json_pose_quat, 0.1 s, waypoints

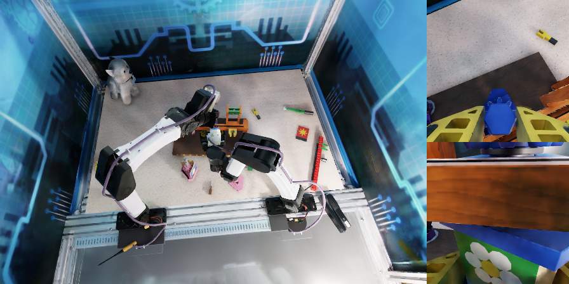R 345 -10 82, 100 5 -8, 5 -100 0, 54. L 348 -13 218, 61 -36 -71, -51 -86 0, 22. Camera -185 9 982, 46 -2 -89, -9 -100 -2
{"right": {"position": [0.345, -0.010, 0.082], "rotation": [0.018, -0.733, -0.016, -0.680], "gripper": 0.054}, "left": {"position": [0.348, -0.013, 0.218], "rotation": [0.102, 0.890, -0.246, 0.370], "gripper": 0.022}}

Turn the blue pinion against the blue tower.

{"right": {"position": [0.345, -0.011, 0.076], "rotation": [0.015, -0.737, -0.026, -0.675], "gripper": 0.014}, "left": {"position": [0.347, -0.013, 0.217], "rotation": [0.104, 0.890, -0.249, 0.367], "gripper": 0.000}}
